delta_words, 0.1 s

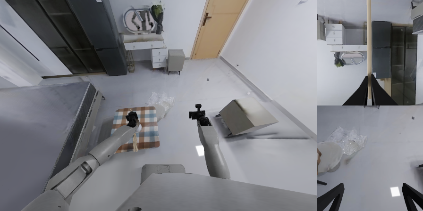R 352 734 434, 8 62 78, 99 -12 0, 89. L -274 787 466, -29 36 89, -95 -1 -31, 5. Base. Camera 1152, 0 82 57, 100 0 0

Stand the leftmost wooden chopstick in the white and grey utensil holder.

R right 0 L left 4 down 25 ccw 1 close 5
